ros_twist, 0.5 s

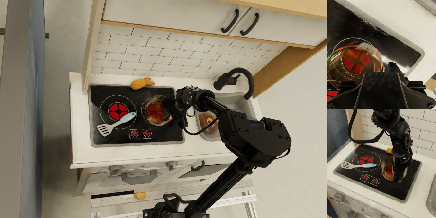R 278 -54 104, 0 -1 -100, -85 -52 0, 24. Camera -3 249 765, 40 -37 -84, -15 -93 34

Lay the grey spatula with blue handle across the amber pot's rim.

twist: {linear: {x: 0.007, y: 0.013, z: 0.067}, angular: {x: 0.00, y: -0.02, z: -0.01}}
gripper: {position: 0.037}
